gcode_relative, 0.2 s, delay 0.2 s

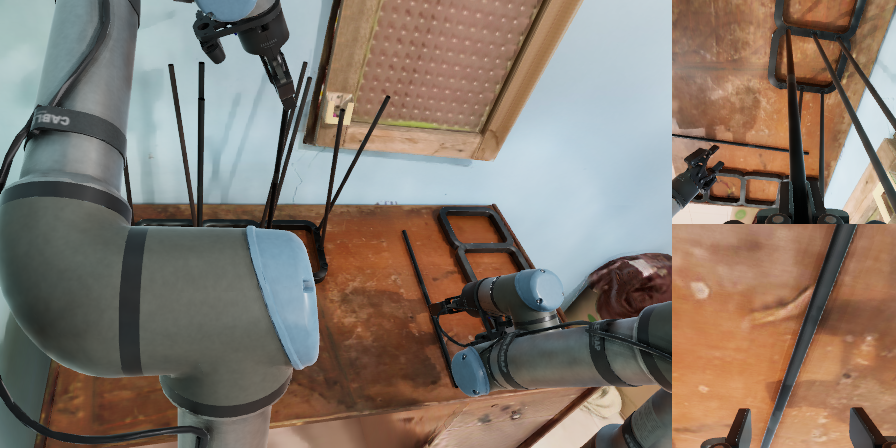R 450 -356 68, 47 9 -88, -19 98 0, 66. L 616 42 475, 6 -42 -91, 99 14 0, 12. Camera -110 198 920, 67 -28 -69, -20 -96 20

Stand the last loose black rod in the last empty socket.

T1 G91 G1 X-1.0 Y-0.2 Z-2.6 A-0.4 B2.8 C-0.9 S34.5
T2 G91 G1 X0.6 Y0.0 Z-1.7 A0.0 B0.0 C0.0 S0.0
